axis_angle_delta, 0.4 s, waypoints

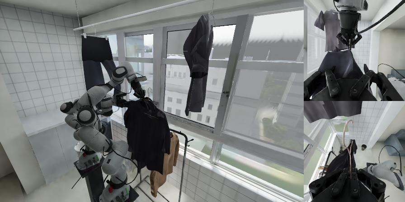R 323 -163 1747, 4 -59 -80, -99 -12 4, 6. L 298 -41 1682, 4 -99 14, -100 -3 2, 88. Camera -332 -856 2101, 69 63 -35, 68 -73 1

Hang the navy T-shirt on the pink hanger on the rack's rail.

right position: -0.1 -0.4 -0.1; rotation: -0.33 0.51 0.80 0.9; gripper: 0.0
left position: -0.3 7.0 0.0; rotation: 0.70 0.51 -0.49 0.2; gripper: 8.8
